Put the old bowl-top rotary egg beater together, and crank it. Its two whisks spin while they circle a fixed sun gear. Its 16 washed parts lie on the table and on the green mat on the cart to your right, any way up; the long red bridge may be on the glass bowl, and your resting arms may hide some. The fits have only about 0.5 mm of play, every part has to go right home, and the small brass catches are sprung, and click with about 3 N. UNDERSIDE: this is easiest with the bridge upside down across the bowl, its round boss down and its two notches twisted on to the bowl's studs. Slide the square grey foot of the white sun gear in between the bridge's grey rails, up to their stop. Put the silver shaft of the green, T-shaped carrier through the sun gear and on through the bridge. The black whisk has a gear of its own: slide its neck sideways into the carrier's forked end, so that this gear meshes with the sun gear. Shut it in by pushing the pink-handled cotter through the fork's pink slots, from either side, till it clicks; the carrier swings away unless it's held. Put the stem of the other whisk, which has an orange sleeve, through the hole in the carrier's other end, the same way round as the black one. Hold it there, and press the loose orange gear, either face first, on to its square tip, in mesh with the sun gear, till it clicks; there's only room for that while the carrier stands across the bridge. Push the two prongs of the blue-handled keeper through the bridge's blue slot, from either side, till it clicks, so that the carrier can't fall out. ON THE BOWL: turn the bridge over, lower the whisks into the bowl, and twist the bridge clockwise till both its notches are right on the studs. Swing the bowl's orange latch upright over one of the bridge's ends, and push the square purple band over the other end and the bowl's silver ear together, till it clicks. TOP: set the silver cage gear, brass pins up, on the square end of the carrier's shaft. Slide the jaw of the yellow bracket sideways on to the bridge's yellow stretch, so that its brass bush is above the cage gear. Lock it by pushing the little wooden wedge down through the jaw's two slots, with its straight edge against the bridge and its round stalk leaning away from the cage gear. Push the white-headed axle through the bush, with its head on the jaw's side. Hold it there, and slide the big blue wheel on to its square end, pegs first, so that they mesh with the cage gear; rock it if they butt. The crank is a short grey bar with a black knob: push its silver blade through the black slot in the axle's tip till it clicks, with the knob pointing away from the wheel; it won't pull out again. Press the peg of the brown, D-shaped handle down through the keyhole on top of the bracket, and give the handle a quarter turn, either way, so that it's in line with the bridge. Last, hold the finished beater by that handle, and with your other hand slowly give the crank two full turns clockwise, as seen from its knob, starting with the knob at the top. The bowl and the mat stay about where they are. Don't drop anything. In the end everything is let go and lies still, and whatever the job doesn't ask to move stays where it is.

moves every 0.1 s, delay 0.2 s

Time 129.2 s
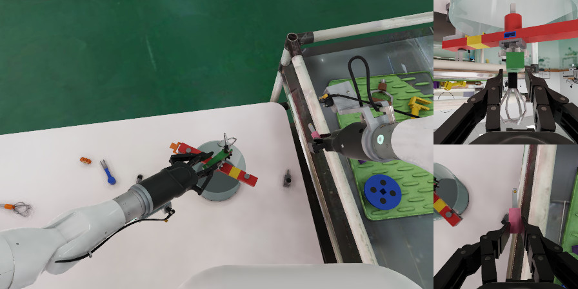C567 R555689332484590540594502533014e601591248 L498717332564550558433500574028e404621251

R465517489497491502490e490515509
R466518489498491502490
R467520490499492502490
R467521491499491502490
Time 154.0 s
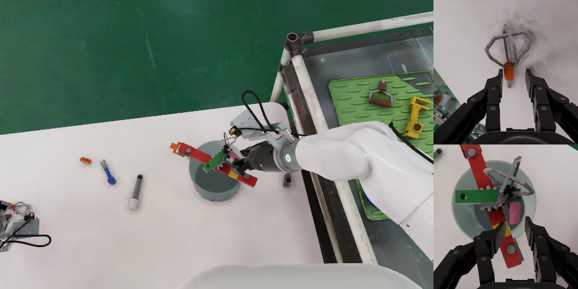C567 R513715332464588532574506567025e581611259 L344761307471582549492549413028e384634219

L503500502
L503500502
L502500502
L502500502
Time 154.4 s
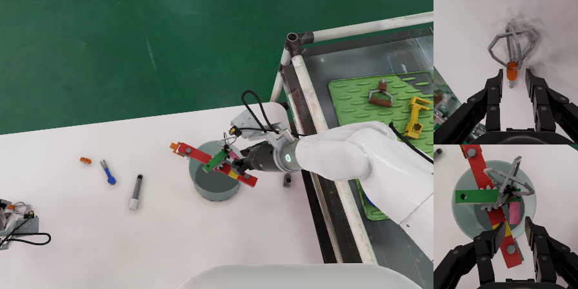C567 R513715332464588532574506567025e581611259 L343761308471582549492549413028e385635221

L502500502
L502500502
L502500502
L502500502
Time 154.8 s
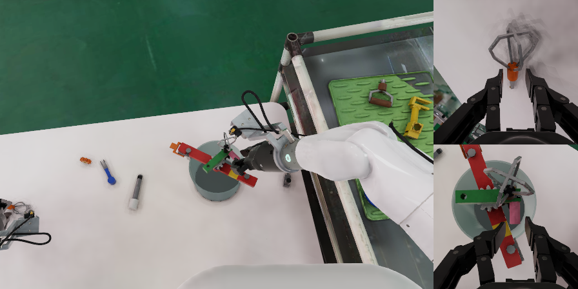C567 R513715332464588532574506567025e581611259 L343761308471582549492549413028e385635221

hold
hold
L500500500500500500471
L500500500500500500471
L499499500500500500482
